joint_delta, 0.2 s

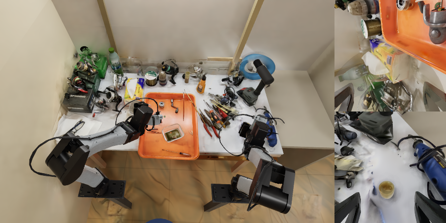R joints -18 71 18 21 2 2, 316 -421 85, 80 -31 -52, -36 -93 0, 64. L joints -39 84 44 1 -35 69, 358 144 138, 85 5 -52, -52 4 -85, 81. Camera -155 0 960, 53 2 -85, 3 -100 0

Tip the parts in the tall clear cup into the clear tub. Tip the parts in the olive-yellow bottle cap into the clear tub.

R500500500500500500501 L660459456572746201496
